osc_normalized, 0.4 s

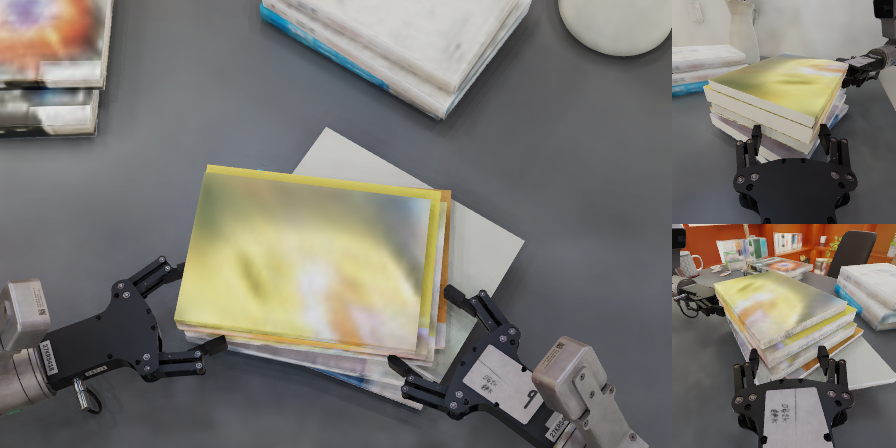R 318 2 82, 27 95 -15, 96 -28 0, 70. L 258 199 71, 72 -69 -4, -69 -72 7, 69. Camera 120 3 801, 33 15 -93, 41 -91 0

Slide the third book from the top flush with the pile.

[0.020, -0.023, 0.001, 0.008, -0.010, -0.013, -1.00, 0.019, 0.015, 0.000, 0.002, -0.002, -0.016, -0.98]
